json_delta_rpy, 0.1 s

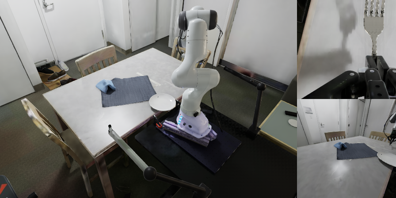R 321 -403 54, -8 35 -93, 98 22 0, 8. Camera -464 792 978, 55 -52 -65, -69 -73 0

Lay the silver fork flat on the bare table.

{"arm": {"grip": 0.00}}
